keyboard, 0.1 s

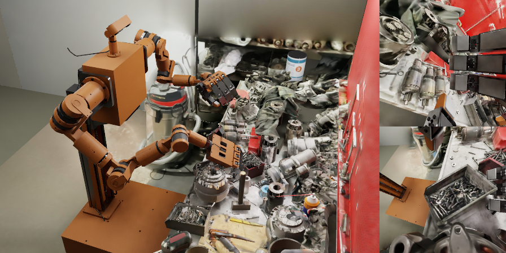R 110 1162 1477, -60 57 57, -29 -81 51, 114, tips -129 -32 146, -224 -160 110, -203 -194 106, -171 -215 89. L 174 1109 1833, 41 90 -14, 80 -43 -42, 22, tips -133 67 122, -119 91 119, -95 117 119, -72 141 108. Camera 1281, 0 56 83, 100 0 0

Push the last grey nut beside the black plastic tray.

R> a3 f2 s2 q4 l1 x1 L> x1
